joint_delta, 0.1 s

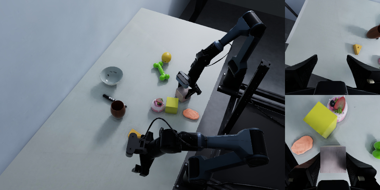R joints 39 88 -34 22 23 -38, 200 -97 42, 19 33 -93, 86 -51 -1, 59. L joints 20 56 -41 -3 53 4, 217 378 178, 45 15 -88, 31 -95 0, 92. Camera 37 678 1064, 27 -52 -81, -89 -46 0

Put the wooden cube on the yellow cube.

R500500500501500498475 L500500500500500500499
